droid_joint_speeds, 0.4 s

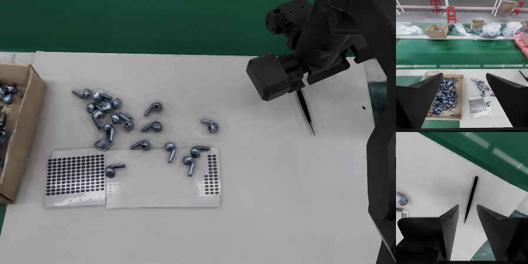R joints 3 127 106 -67 0 -23, 434 -207 50, 3 1 -100, 43 -90 1, 34. L joints 0 69 74 -44 1 1, 352 231 281, 77 -1 -64, -1 -100 0, 86. Camera 91 -48 612, 41 1 -91, 2 -100 0

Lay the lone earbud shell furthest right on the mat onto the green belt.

[0.30, -0.42, -0.73, 0.58, -0.23, -0.29, 0.61, 0.00, 0.00, 0.00, 0.00, 0.00, 0.00, 0.00]
